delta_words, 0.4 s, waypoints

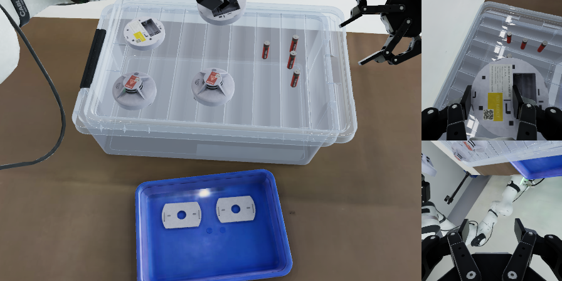R 241 518 489, -86 39 -32, 50 53 -69, 70. L 10 537 644, 53 80 27, 29 13 -95, 54. Camera 910, -1 87 50, 100 1 0

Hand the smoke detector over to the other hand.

R left 29 down 11 away 10 tipnear 16 ccw 3 tipright 4 close 1 L right 10 up 47 near 43 tipaway 8 cw 22 tipright 4 close 40
